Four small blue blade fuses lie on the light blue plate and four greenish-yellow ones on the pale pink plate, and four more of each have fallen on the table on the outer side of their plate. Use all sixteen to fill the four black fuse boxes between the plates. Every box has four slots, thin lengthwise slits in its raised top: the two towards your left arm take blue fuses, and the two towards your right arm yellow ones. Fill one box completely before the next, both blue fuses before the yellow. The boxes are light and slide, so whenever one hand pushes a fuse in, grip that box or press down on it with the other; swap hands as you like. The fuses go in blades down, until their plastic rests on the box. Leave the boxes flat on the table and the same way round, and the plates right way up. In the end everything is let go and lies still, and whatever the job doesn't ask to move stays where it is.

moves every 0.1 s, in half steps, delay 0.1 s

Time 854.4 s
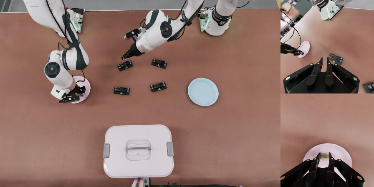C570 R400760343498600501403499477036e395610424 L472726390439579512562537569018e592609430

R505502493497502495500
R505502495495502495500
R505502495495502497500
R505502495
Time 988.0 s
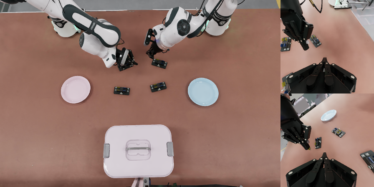C570 R488739385570571504464540415001e377611416 L505736405457587522527489596003e605601435

R375464501499496523500 L395508517509486502498
R370468498499496525500 L397510515509486502498
R369472499497498525500 L399512515508486500498
R366476497497498525500 L397514515508486500498
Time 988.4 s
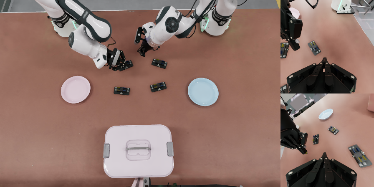C570 R475735381566575504463537415001e375603427 L491737409455587522521486597003e599605432

R366478497500500527500 L397514515508486500498
R368480497500500527500 L397516515509488502498
R368482497500500527500 L398520513509488502498
R368482497500500527500 L400522512509486502498
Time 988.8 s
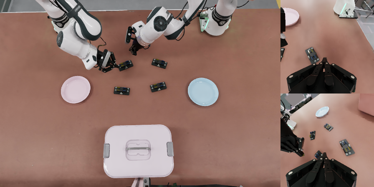C570 R461733376561579503462533414001e375597438 L478739412454586522517484597003e591610430

R370484498502500528500 L402526510508486500498
R370484498502502528500 L410528508508486500498
R370484498502502528500 L417530506508486500498
R371486500502502528500 L425530504509486502498
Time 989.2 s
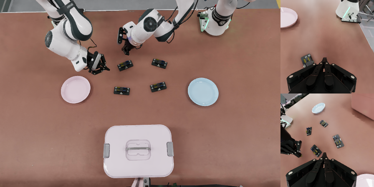C570 R449731372556583503460530413001e375594445 L468743415453585522512481598003e584615429

R371486500502502528500 L439530501509486502498
R371486500502504528500 L449530499508486500498
R375486501504504528500 L458528495508486500498
R382486506504504528500 L468522493506488501498
